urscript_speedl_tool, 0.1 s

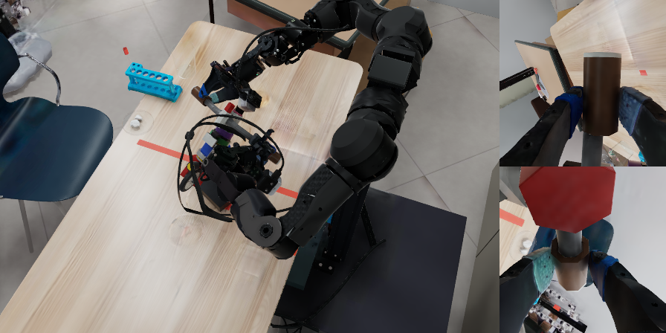R -104 961 841, -80 55 -24, -50 -83 -25, 25. L 44 1018 721, 54 62 57, -56 77 -31, 25. Camera 1240, 0 83 56, 100 0 0

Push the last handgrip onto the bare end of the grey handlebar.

speedl(in_tool([0.000, 0.000, 0.000, 0.00, 0.00, 0.00]), a=5) # right
rq_move(255) # right
speedl(in_tool([-0.001, -0.009, 0.012, 0.00, 0.00, 0.00]), a=5) # left
rq_move(255) # left
